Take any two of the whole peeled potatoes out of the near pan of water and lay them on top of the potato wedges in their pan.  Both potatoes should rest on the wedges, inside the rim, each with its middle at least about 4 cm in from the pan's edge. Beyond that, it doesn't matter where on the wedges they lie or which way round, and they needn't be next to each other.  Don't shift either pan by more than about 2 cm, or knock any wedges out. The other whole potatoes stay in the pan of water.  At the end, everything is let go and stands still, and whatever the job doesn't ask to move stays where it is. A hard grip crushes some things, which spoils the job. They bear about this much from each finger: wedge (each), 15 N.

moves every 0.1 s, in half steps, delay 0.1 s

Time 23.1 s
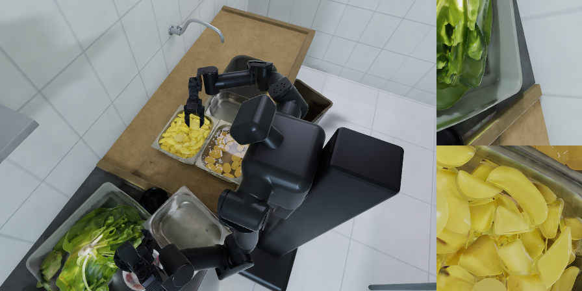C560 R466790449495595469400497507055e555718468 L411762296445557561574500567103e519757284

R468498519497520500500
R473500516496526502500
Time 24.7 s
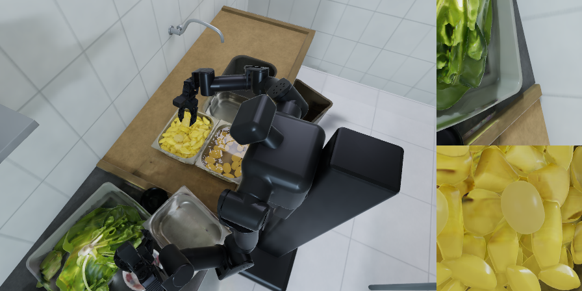C560 R455793455481593468414500550055e552722465 L411762296445557561574500567103e519757284

R499496501
R499496501
hold
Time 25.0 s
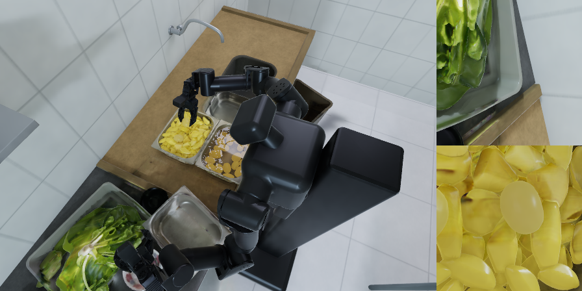C560 R455793455481593468414500550055e552722465 L411762296445557561574500567103e519757284

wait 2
R500504503
R500508503
R500508500
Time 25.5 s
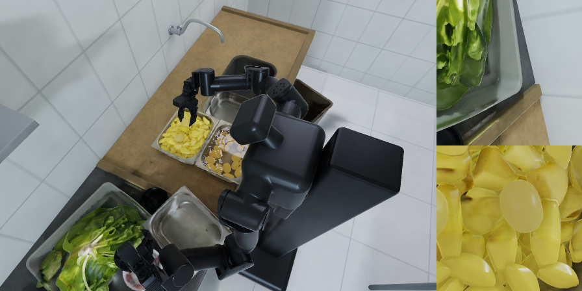C560 R455793455481593468414499551055e552722465 L411762296445557561574500567103e519757284

R500510497
R500512497
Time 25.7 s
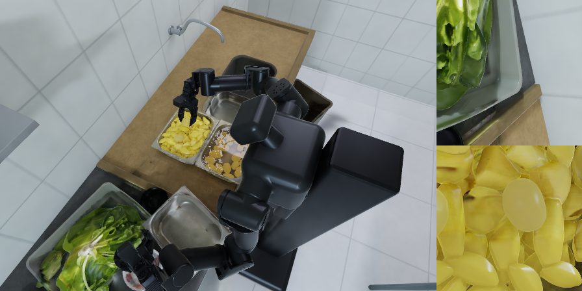C560 R455794455480593468414499551055e552722465 L411762296445557561574500567103e519757284

R500512497
R500510497
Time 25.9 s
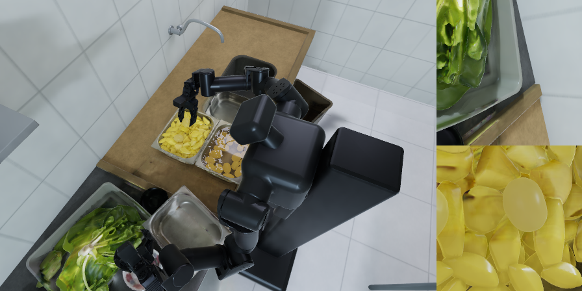C560 R455795455481593468414499551055e552722464 L411762296445557561574500567103e519757284

R500512497
R501510499
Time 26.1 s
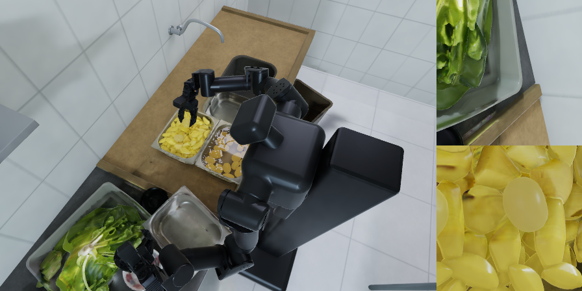C560 R455796455480593468414499551055e551723464 L411762296445557561574500567103e519757284

R501512499
R499512499
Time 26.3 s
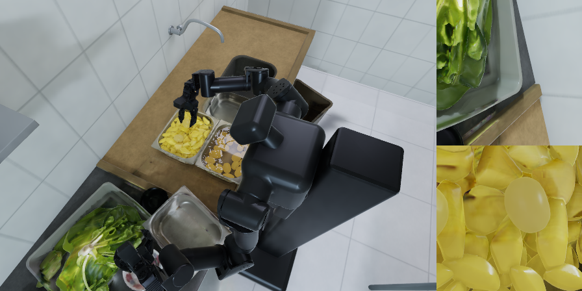C560 R455796455480593468414499551055e551723464 L411762296445557561574500567103e519757284

R500510497
R500510497
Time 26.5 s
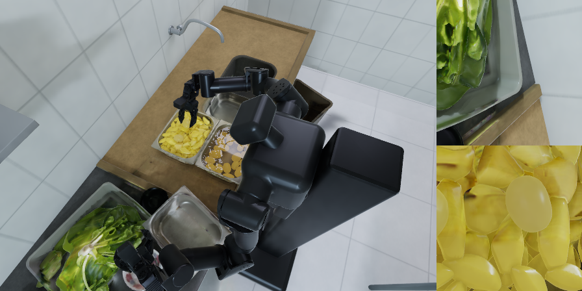C560 R455797455480593468414499551055e551723464 L411762296445557561574500567103e519757284

R501514499
R500500500
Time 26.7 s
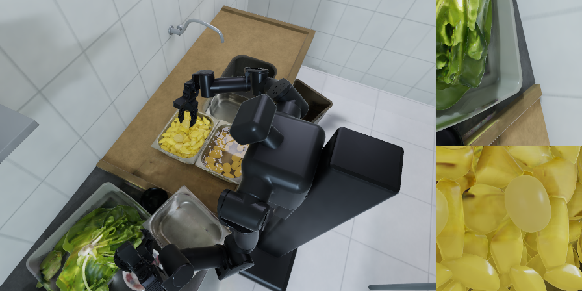C560 R455797455480593468414499551055e551723464 L411762296445557561574500567103e519757284

hold
hold
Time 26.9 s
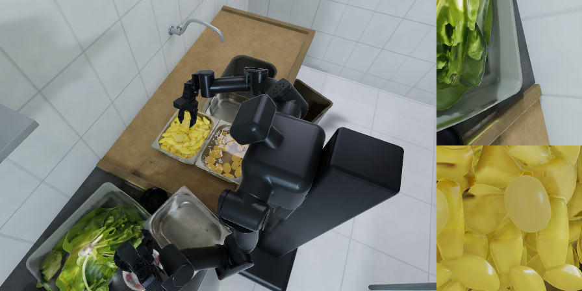C560 R455797455480593468414499551055e551723464 L411762296445557561574500567103e519757284

hold
R500500500500500500520
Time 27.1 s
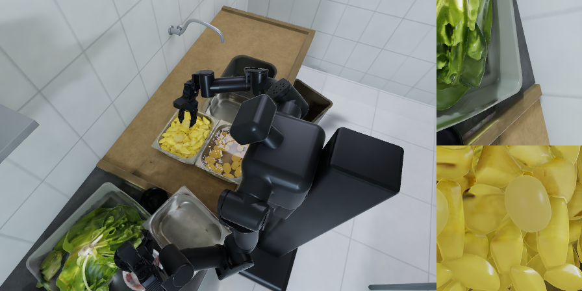C560 R455797455480593468414499551055e551723464 L411762296445557561574500567103e519757284

R500500500500500500520
R501494501500500500516
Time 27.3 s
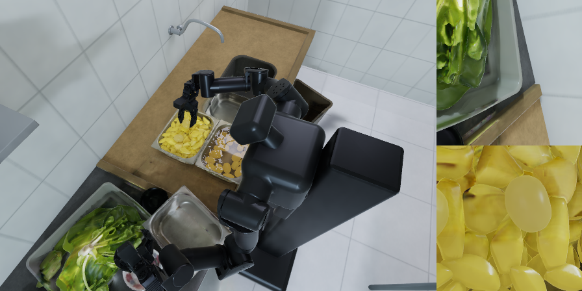C560 R455797455480593468414499551068e551723464 L411762296445557561574500567103e519757284

R501490501500500500506
R502468507
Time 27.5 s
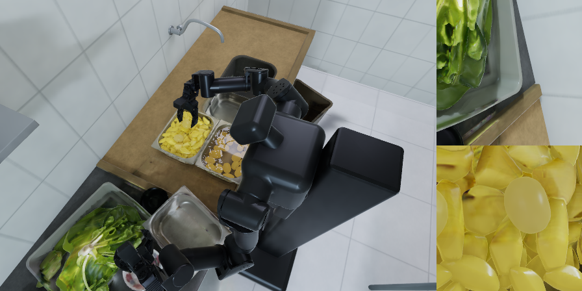C560 R455797455481593468414500551074e551723464 L411762296445557561574500567103e519757284

R503448511
R505426515
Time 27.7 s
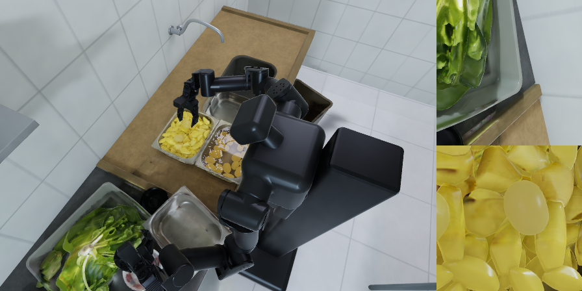C560 R456792456481593468414500551074e552721465 L411762296445557561574500567103e519757284

R506418517
R503424517
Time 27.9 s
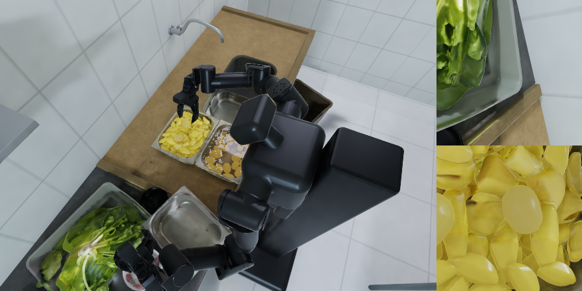C560 R457784457481593468414500551074e553719467 L411762296445557561574500567103e519757284

R502436513
R502464507
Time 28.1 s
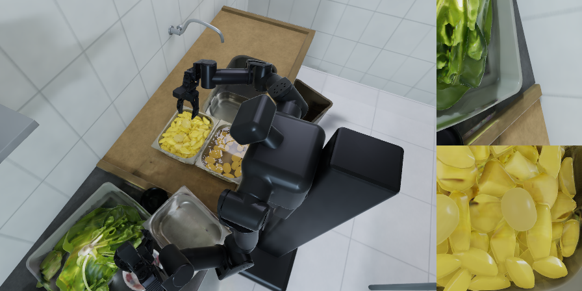C560 R457778458481593468414500551074e554717468 L411762296445557561574500567103e519757284

R499486504
hold
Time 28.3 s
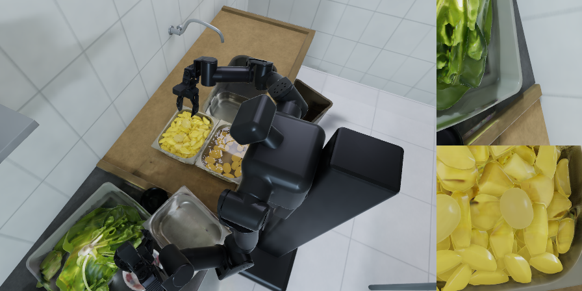C560 R457776459481593468414499551074e554716469 L411762296445557561574500567103e519757284

hold
hold
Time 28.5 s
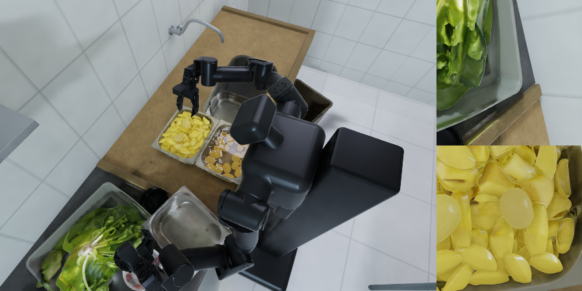C560 R457776459481593468414499551074e554716469 L411762296445557561574500567103e519757284

hold
hold
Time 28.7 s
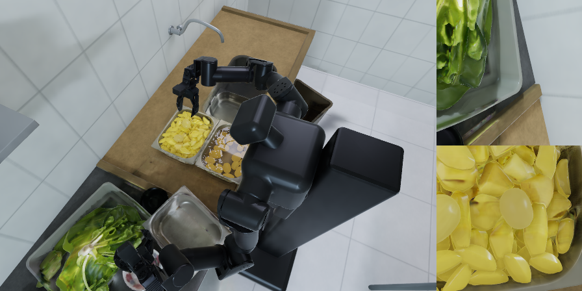C560 R457776458481593468414499551074e554716469 L411762296445557561574500567103e519757284

hold
hold
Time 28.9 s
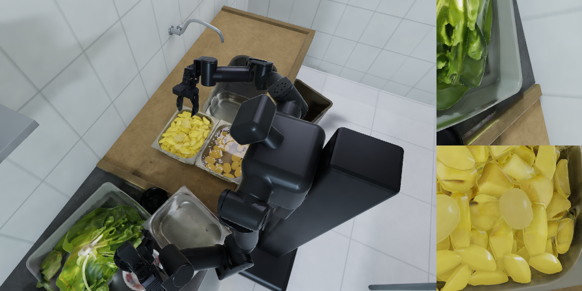C560 R457776458481593468414499551074e554716469 L411762296445557561574500567103e519757284

hold
hold
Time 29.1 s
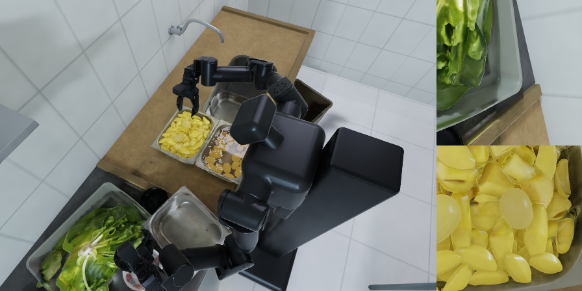C560 R457776459481593468414499551074e554716469 L411762296445557561574500567103e519757284

hold
hold
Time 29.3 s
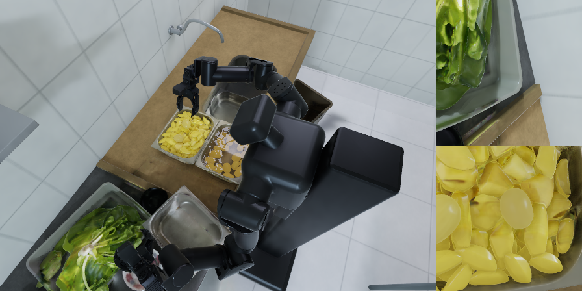C560 R457776459481593468414499551074e554716469 L411762296445557561574500567103e519757284

hold
hold
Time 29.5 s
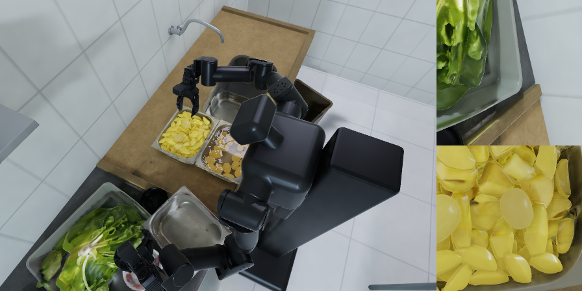C560 R457776459481593468414499551074e554716469 L411762296445557561574500567103e519757284

done
